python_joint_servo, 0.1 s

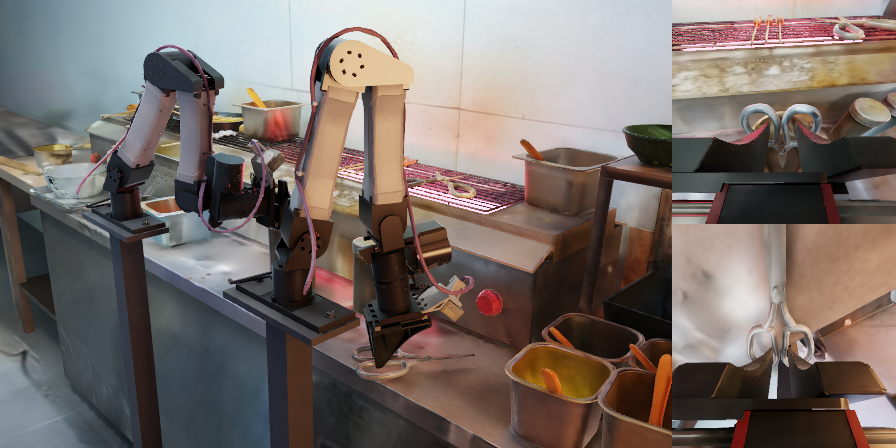R joints -27 103 15 8 2 8, 136 -358 13, 13 -10 -99, -58 -82 0, 23. L joints -72 123 28 85 -67 -9, 254 14 156, 99 -8 -7, -8 -100 -1, 40. Camera -578 -1022 575, 64 70 -32, 74 -68 0
right.servo_j([-0.471, 1.802, 0.256, 0.138, 0.028, 0.146])
right.gripper.move(0.023)
left.servo_j([-1.249, 2.152, 0.497, 1.478, -1.162, -0.159])
left.gripper.move(0.040)

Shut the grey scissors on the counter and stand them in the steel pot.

right.servo_j([-0.470, 1.800, 0.253, 0.152, 0.028, 0.142])
right.gripper.move(0.000)
left.gripper.move(0.041)
